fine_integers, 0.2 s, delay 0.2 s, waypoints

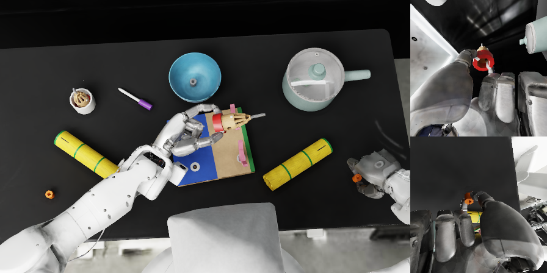R 299 -401 46, 0 -1 -100, -100 -4 0, 16, tips -51 -80 195, -48 -103 194, -30 -76 98, -10 -80 92, 9 -86 81. L 434 -36 226, -8 -99 13, 95 -11 -28, 45, tips -49 70 195, -50 126 196, -25 80 96, -5 82 91, 13 87 82. Camera 124 27 1283, 26 -3 -96, -11 -99 0
29945,-40130,4574,22604,-21792,112,1565,-5119,-7988,19503,-4848,-10335,19440,-3011,-7608,9823,-987,-8000,9162,909,-8606,8101,43371,-3624,22610,10385,12781,-15438,4523,-4890,6969,19510,-4957,12616,19596,-2486,7996,9647,-496,8180,9146,1344,8708,8151

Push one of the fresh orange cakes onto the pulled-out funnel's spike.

30554,-39192,4574,22631,-21803,129,726,-5120,-7985,19505,-4846,-10332,19438,-3008,-7605,9827,-987,-8000,9162,909,-8607,8101,43270,-3528,22638,10374,12766,-15439,3683,-4873,6973,19506,-4956,12612,19596,-2482,7990,9654,-494,8177,9149,1344,8708,8150
